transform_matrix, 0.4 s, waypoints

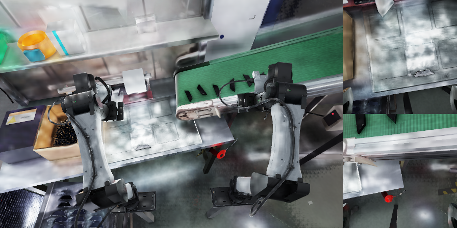R 274 -276 318, 51 -1 -86, -1 -100 0, 98. L 270 279 311, 46 2 -89, 3 -100 -1, 98. Camera -150 43 917, 55 -1 -83, -5 -100 -2
right matrix: 0.860 -0.015 0.510 0.274 -0.014 -1.000 -0.005 -0.276 0.510 -0.003 -0.860 0.318; gripper: 0.098
left matrix: 0.885 0.030 0.464 0.270 0.024 -1.000 0.020 0.279 0.464 -0.006 -0.886 0.311; gripper: 0.098

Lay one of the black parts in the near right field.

right matrix: 0.836 -0.017 0.548 0.296 0.004 -0.999 -0.036 -0.263 0.548 0.032 -0.836 0.318; gripper: 0.043
